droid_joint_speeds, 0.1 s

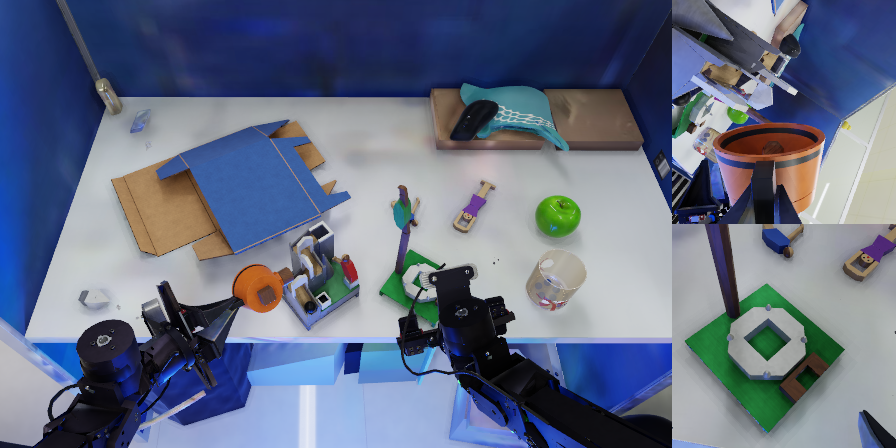R joints 29 75 35 4 21 7, 351 -184 100, 81 4 -59, 13 -98 12, 87. L joints -15 71 27 29 29 -114, 336 133 166, 70 -68 -24, 53 26 81, 9. Camera -6 3 854, 57 -3 -82, -6 -100 0

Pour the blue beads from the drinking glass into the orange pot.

[-0.28, -0.03, -0.29, 0.42, 0.04, 0.05, 0.00, -0.19, 0.01, 0.05, 0.04, -0.20, 0.35, 1.00]
